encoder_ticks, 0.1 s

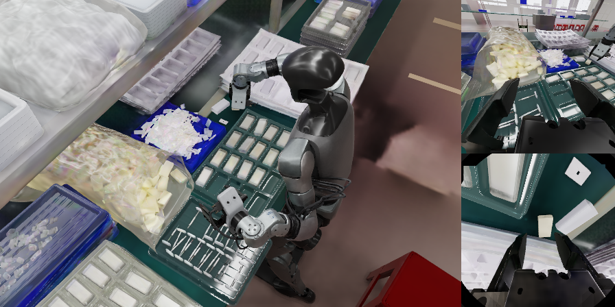R joints -83 -44 74 28 -18 9 74, 360 -178 53, 15 -19 -97, 89 45 5, 45. L joints 12 18 79 -41 -24 51 -82, 153 286 177, 91 -33 -25, -33 -94 5, 82. Camera -164 703 1070, 32 -51 -80, -84 -54 0
1107,1542,2890,2363,1848,2153,2886,45,2181,2250,2951,1582,1778,2627,1109,82

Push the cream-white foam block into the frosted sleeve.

1100,1545,2887,2372,1848,2150,2885,44,2181,2250,2951,1582,1778,2627,1109,82
